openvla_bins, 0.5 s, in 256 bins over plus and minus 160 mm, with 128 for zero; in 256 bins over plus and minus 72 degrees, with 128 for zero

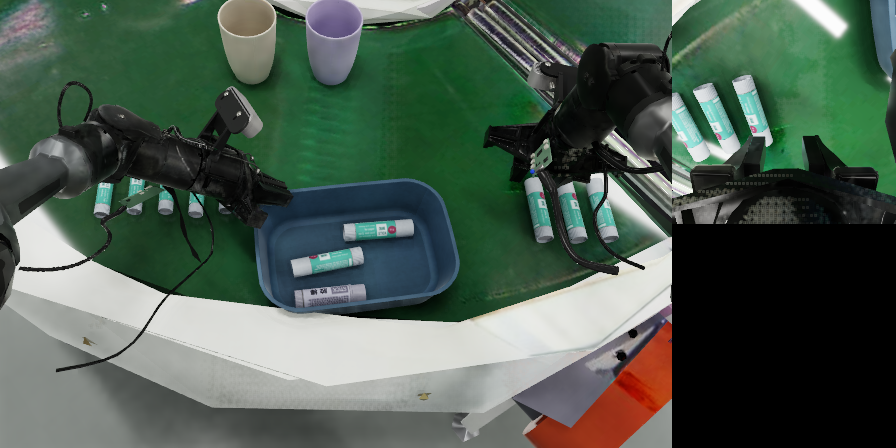R 248 -60 763, -7 35 93, -97 -22 1, 30. L -73 -39 770, 75 20 63, -41 -61 68, 3. Camera 730, 6 -47 -88

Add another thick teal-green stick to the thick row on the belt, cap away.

56 135 119 123 145 183 88 128 128 128 128 128 128 0
